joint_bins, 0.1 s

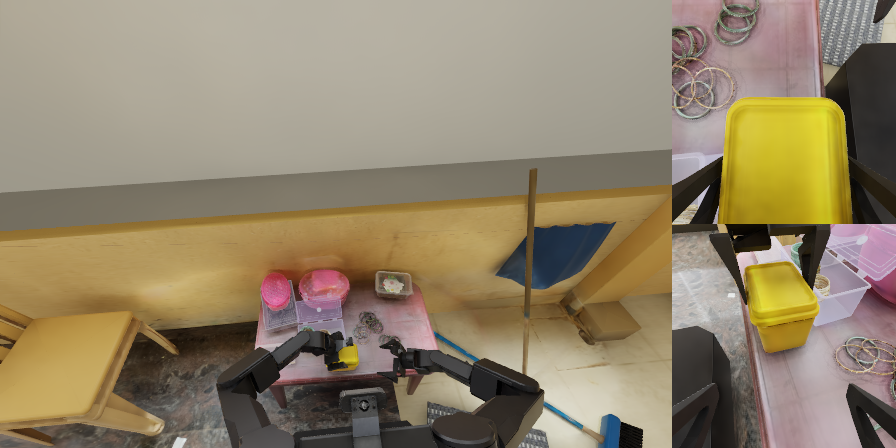R joints -32 49 74 -86 -35 27 -9, 350 -131 90, 25 87 -43, 96 -28 0, 99. L joints 44 -26 -73 78 40 -40 -36, 385 13 81, -2 -59 -81, -100 2 1, 89. Camera -49 53 1280, 70 -4 -71, -7 -100 -2

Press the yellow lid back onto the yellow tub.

128 128 128 128 128 128 128 255 128 128 128 128 128 128 128 122
